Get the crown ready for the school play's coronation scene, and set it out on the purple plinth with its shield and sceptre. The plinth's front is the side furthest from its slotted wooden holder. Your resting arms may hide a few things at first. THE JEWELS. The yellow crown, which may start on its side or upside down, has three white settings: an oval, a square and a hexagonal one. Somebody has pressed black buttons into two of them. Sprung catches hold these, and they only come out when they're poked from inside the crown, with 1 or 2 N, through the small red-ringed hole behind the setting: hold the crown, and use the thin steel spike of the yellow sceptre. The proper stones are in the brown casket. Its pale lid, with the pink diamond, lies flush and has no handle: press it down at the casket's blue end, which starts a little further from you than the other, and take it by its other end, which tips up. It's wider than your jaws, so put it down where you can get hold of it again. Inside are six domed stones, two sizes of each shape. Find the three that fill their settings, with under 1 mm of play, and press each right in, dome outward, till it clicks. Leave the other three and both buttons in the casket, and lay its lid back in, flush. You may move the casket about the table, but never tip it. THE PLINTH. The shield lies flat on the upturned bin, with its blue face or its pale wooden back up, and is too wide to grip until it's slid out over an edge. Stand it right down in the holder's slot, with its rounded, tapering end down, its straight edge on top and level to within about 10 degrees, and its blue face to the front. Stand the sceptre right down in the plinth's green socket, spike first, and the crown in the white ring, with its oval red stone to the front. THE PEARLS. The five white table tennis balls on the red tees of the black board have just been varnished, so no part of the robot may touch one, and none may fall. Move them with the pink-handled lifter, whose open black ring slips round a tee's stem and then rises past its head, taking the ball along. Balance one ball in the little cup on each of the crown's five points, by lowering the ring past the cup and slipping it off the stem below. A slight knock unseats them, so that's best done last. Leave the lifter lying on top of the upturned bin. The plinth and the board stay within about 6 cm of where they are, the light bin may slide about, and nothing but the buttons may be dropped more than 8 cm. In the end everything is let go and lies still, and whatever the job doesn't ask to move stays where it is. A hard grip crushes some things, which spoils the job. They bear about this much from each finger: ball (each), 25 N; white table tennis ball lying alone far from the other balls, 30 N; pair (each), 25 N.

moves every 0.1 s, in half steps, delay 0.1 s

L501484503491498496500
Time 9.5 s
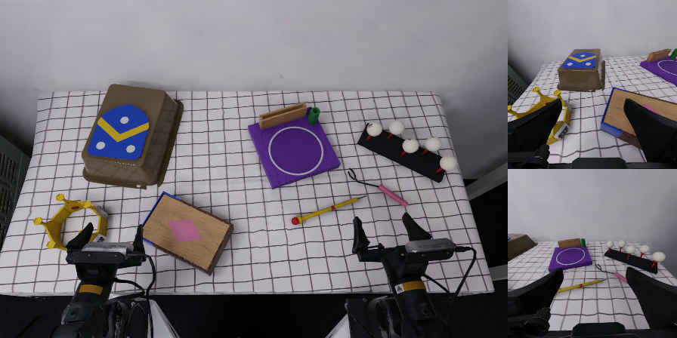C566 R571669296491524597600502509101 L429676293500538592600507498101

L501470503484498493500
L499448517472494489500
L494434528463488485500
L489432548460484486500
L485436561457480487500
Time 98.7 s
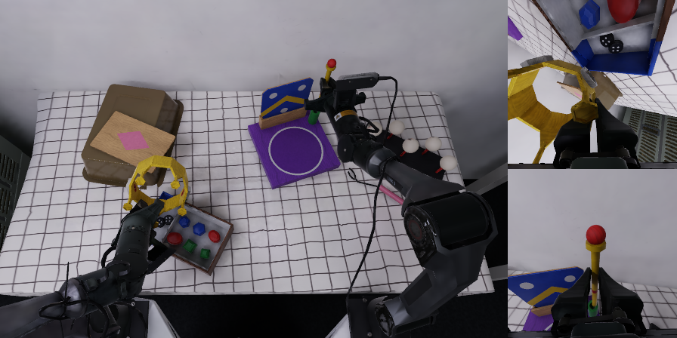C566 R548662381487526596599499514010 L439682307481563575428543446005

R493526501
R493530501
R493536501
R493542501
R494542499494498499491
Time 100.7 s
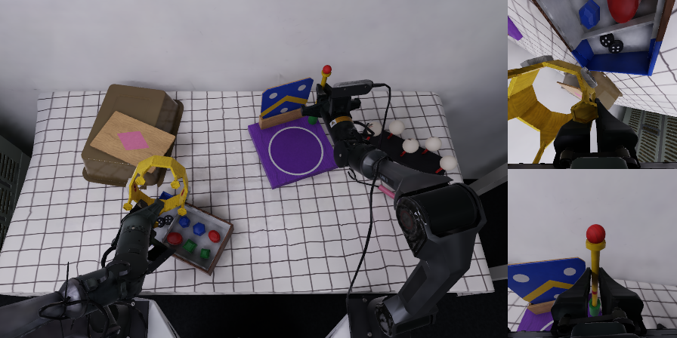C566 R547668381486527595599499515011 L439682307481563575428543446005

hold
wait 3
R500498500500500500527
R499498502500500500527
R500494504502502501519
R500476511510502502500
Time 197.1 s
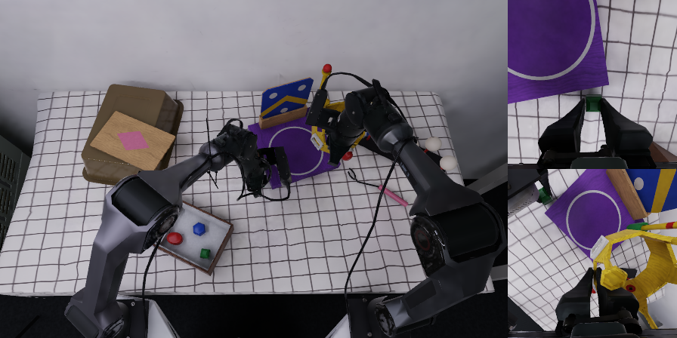C566 R552677342499599517536485592005 L508704331522597500515496401025

R468504479496498514497 L482380501508500473490
R458506472494498517497 L474390495505500469490
R442502463491500525497 L472400485506500468490
R429494457491500529497 L472402479509500467490
R421492451490500531497 L471400476509502465490
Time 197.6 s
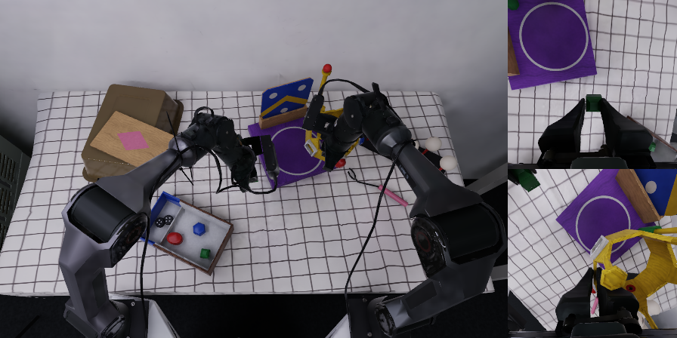C566 R545679337490599511539494592005 L502687327537593498514493401025

R421490447490500533497 L471398476515500463490
R421488447489500534497 L471398476518498460490
R425486448489500534497 L474404475517498462490
R421480447488502536497 L474406475522496462490
R420476444487502538497 L472408474526494461490
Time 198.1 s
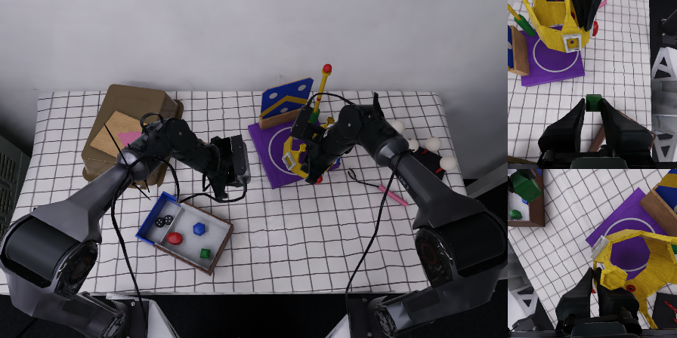C566 R530678326467594502540513591005 L494671318558581502512494401025

R430476451490502533497 L476418480526494466490
R428472450489504534497 L476422480528492467490
R427468447488506536497 L474422480530490467490
R437470454490504533497 L478430486528490471490
R434464452487506534497 L482438492529488476490
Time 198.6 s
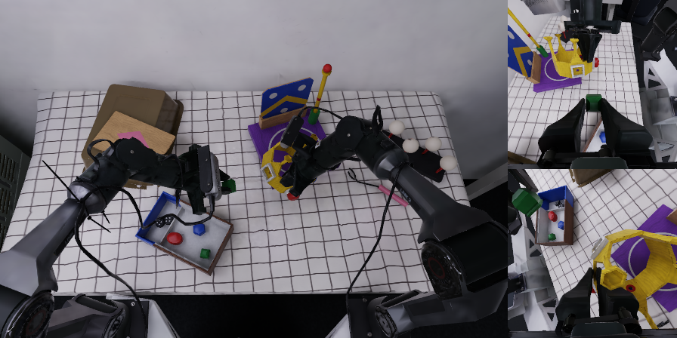C566 R518675316448585495540529587005 L489660310573568512513503401025

R431460449485508537497 L481446494528488477490
R445464457488506532497 L485454500523488484490
R445460457487506534497 L491464511518490489490
R446458460487508534497 L495472515514490493490
R451460463489508530497 L495476515513492495490
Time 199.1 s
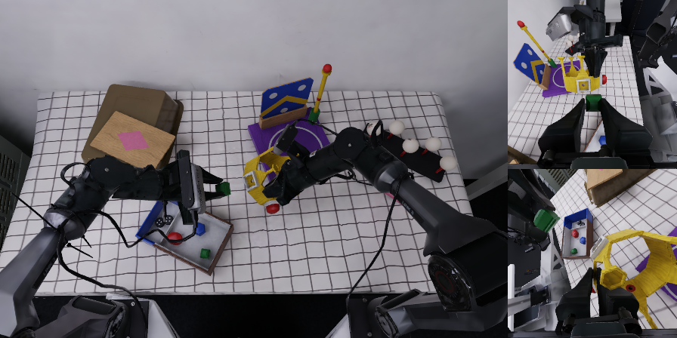C566 R507669308431572492539546580005 L487656307577561517516508402025

R456460467489506528497 L495476515512492497490
R463462470491506525497 L495476515512492497490
R471468476493504521497 L496480514508494497490
R481476483496502514497 L504492511505496498490
R487482490499500508497 L512502508
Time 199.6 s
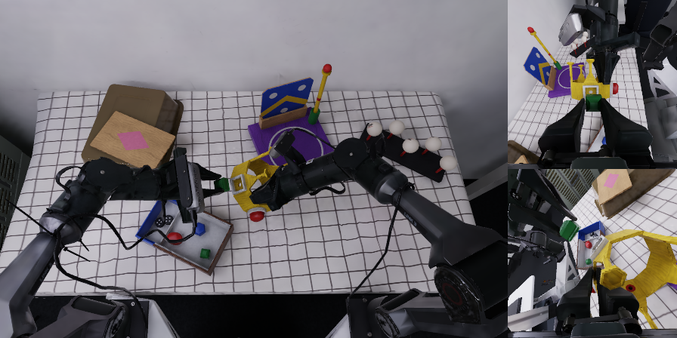C566 R503666305424564492537554575005 L486654309577560522519512403025

R491486491499498506497 L515506505
R493486492499498506497 L513508501
R493486492499498506497 L513514501
R493486492499498506497 L513518501
R494488493 L514522502
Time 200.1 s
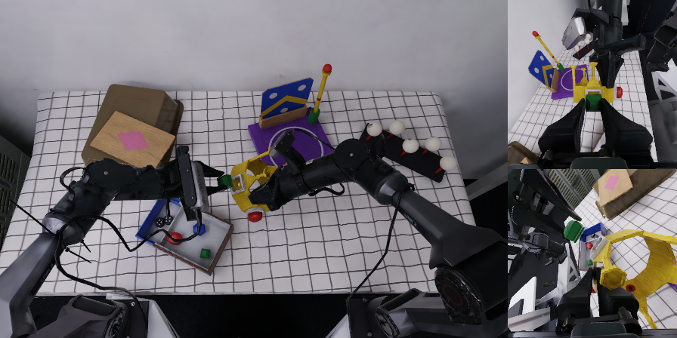C566 R502665305423563492537555575005 L488654310577558525520514403025

R495492491 L513520501
R497496492 L509516500
R499498493 L505514498
L505512498
L503512497
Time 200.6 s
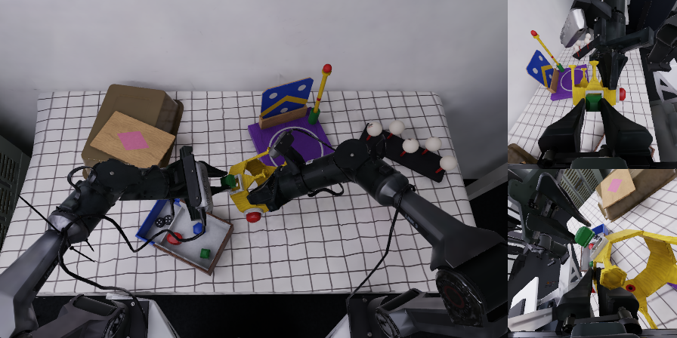C566 R501664304422562491535556575005 L490656311577559524520514403025

L503510497
L501506498
hold
hold
hold
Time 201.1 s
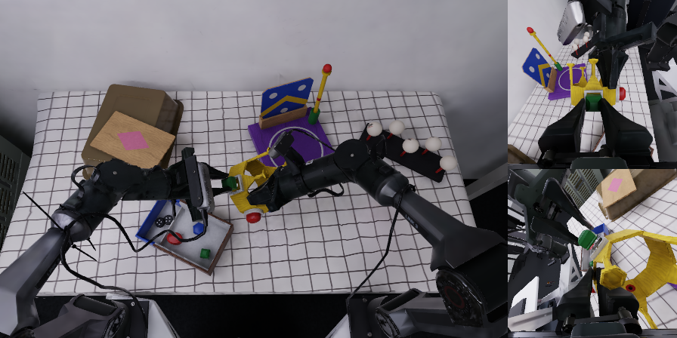C566 R501664304422562491535556575005 L490657310577559523520513403025

L502502501
L504504502
L504506502
L502504501
L502504501
L504504502
L504504502
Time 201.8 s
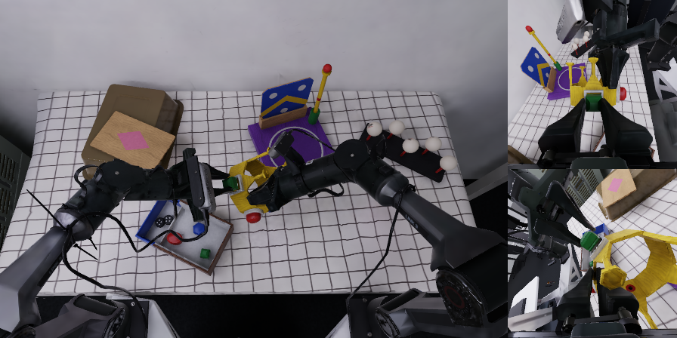C566 R501664304422562491535556575005 L491658311577559523520513403025

L504504502
L504502500
L504502500
hold
hold
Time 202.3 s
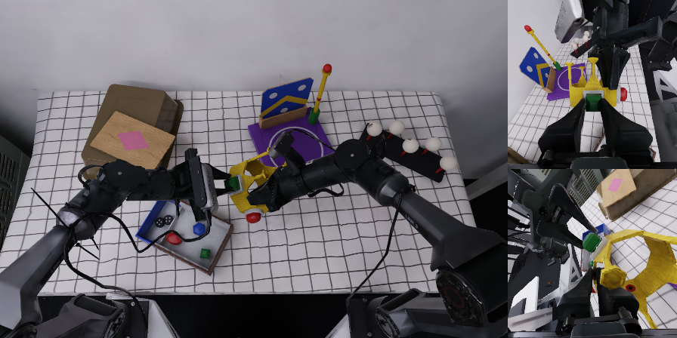C566 R501664304422562491535556575005 L491659311577559523520513403025

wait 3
L500502500
L502504501
L504506502
L505508502
L505508502
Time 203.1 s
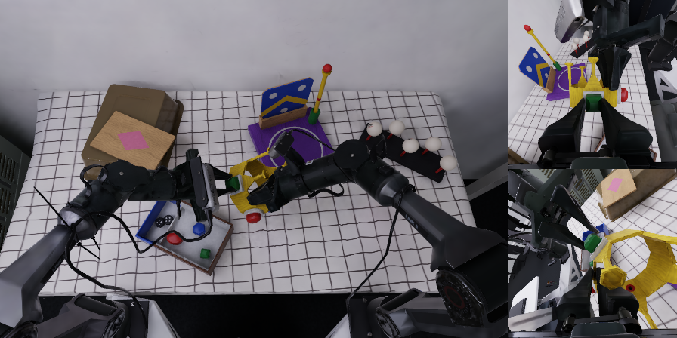C566 R502664304422562491535556575005 L492659311577559523520513403025

L505510502
L505510502
L505508502
L505508502
L504508502
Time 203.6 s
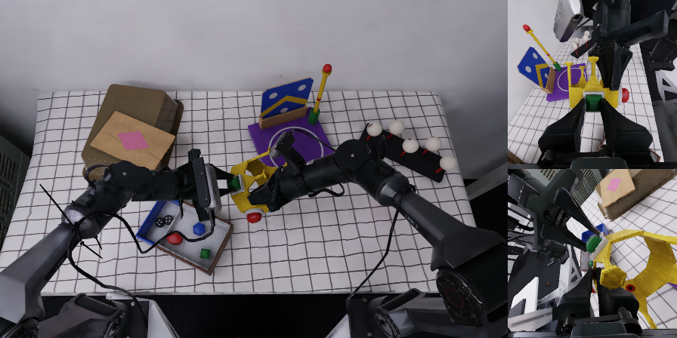C566 R502664304422562492536555575005 L493660311577559524520514403025

R496498498 L502506501
R496496498 L503506499
R496496498 L503506499
R496496498 L503506499
R496498498 L503506499
R496496498 L500504500
R496496498 L500504500
R497496497
R497496497
R496496498
R497496497
R497496497 L501502498500502500514
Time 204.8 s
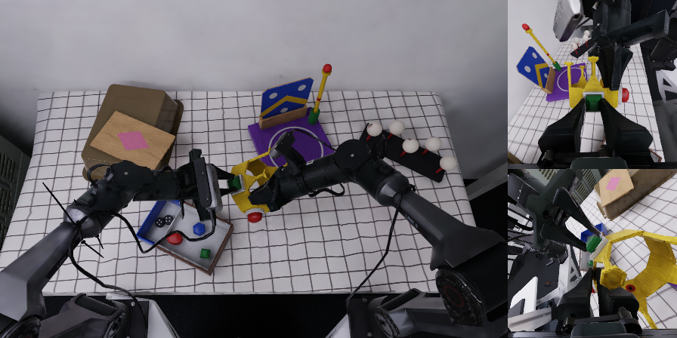C566 R502665304423563492537555575005 L493661312577559524520514403025

R498496499 L501502498500502500514
R497496497 L500500500500502500510
R503500503
R503500503
hold
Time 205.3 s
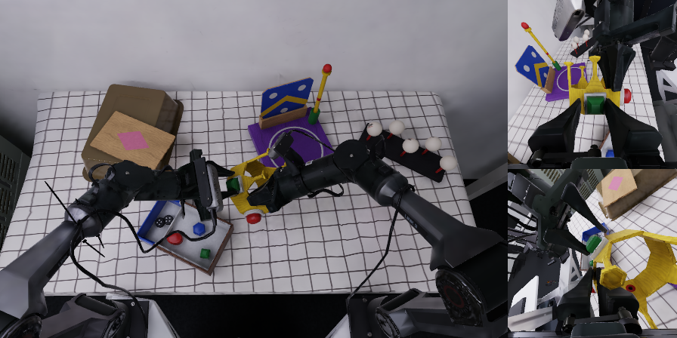C566 R501664304422562491535555575005 L493661312577559524520513403038

R503500503 L479484497
L461472493500498500500
R503500503 L449462486
R506506507 L445452480
R507512508 L464462484
R508512506 L482472487
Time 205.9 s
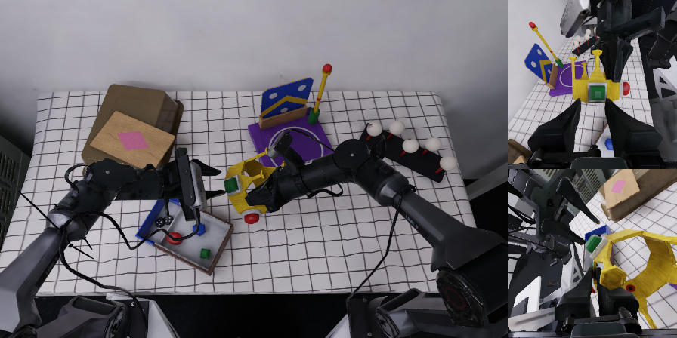C566 R501663303421560490534556575005 L485657310577560524521512403038

R506510505 L494480493
R505510504 L498480495
R505508504 L498480495
R503506503 L498482495
R503506503 L497486497
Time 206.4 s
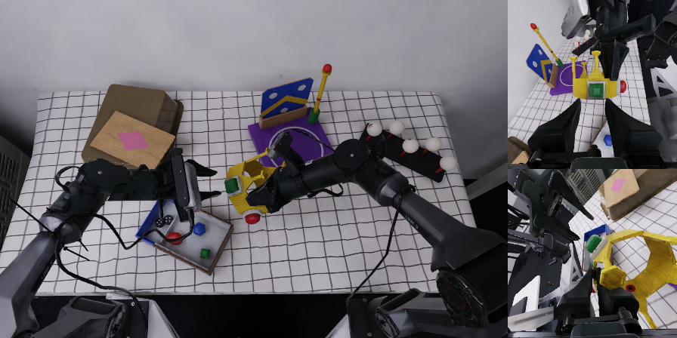C566 R501663303422561490534555576005 L484655310577559524520513403038

R501504503 L498492499
L500496500
hold
hold
hold
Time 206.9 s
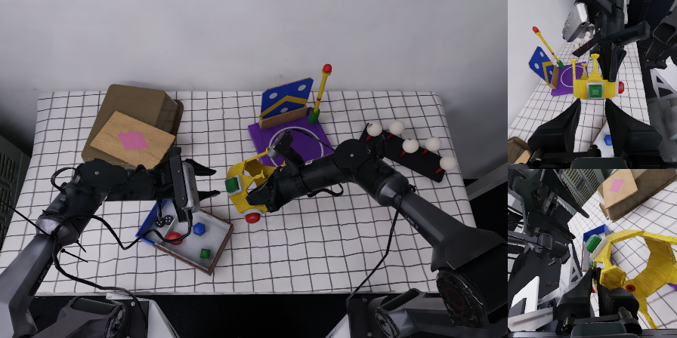C566 R501664304422562491535555576005 L484655309577559524520513403038

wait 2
R506510507503496493497 L496504474497502507500
R510520511507492485497 L493508448493502516500
R517528521511486476497 L479514429490500526500
R522530530514482473497 L467520422490496533500
R517522525513484477497 L467522437491494529500
R523526528512484474497 L455520444493486530500
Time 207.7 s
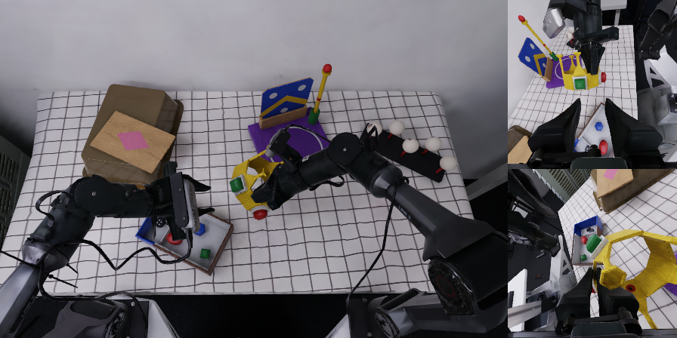C566 R505670308433573490536545581005 L480655298567571523519514403038

R529530533514482469497 L441518445499480532500
R522520525511486476497 L454516462498484523500
R528522530512486474497 L444510473505478522500
R533524539513484471497 L434504477510472522500
R542528552516484464497 L421492486518462519500
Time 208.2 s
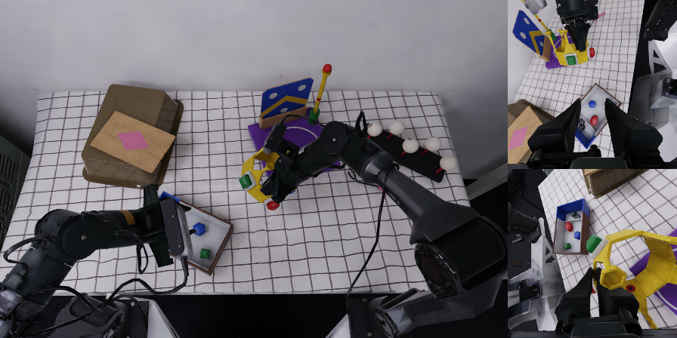C566 R511676315449585490536531588005 L470655289550581532528520406038

R548528559518484460497 L417486495522458514500
R552524565521486459497 L429486503520464509500
R553522568521486459497 L442486507518470504500
R536512547515490472497 L465492504513482501500
R536506547515492472497 L483502503504492502500
